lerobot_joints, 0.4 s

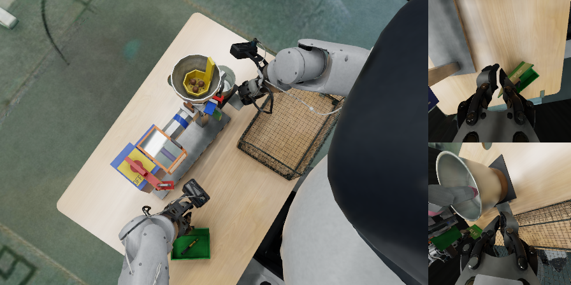R joints -99 -57 79 -114 -18 46 41, 333 -214 163, 42 27 -87, -49 -74 -46, 0. L joints 42 -46 -8 -90 71 -44 -25, 285 141 109, -10 -36 -93, -97 26 0, 0. Camera 220 101 1107, 11 -17 -98, -84 -54 0
{"right_j1.pos": -98.8, "right_j2.pos": -56.6, "right_j3.pos": 78.7, "right_j4.pos": -113.6, "right_j5.pos": -18.2, "right_j6.pos": 45.8, "right_j7.pos": 40.5, "right_grip.pos": 0, "left_j1.pos": 42.3, "left_j2.pos": -46.3, "left_j3.pos": -7.6, "left_j4.pos": -89.6, "left_j5.pos": 71.3, "left_j6.pos": -44.4, "left_j7.pos": -25.1, "left_grip.pos": 0}

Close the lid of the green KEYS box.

{"right_j1.pos": -98.8, "right_j2.pos": -56.6, "right_j3.pos": 78.7, "right_j4.pos": -113.6, "right_j5.pos": -18.2, "right_j6.pos": 45.8, "right_j7.pos": 40.5, "right_grip.pos": 0, "left_j1.pos": 44.3, "left_j2.pos": -36.7, "left_j3.pos": -6.9, "left_j4.pos": -97.0, "left_j5.pos": 74.1, "left_j6.pos": -43.2, "left_j7.pos": -21.4, "left_grip.pos": 0}
